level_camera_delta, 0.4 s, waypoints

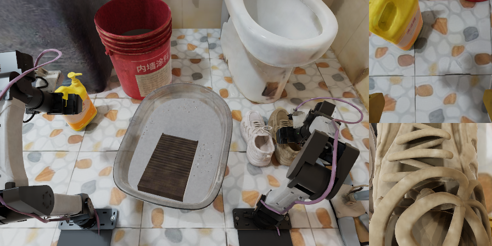R 427 783 453, -1 93 36, 100 1 0, 75. L -395 550 437, -1 87 48, 100 0 1, 94. Camera 856, 0 83 56, 100 1 0

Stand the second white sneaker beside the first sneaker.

R500505506501499500519 L500500500
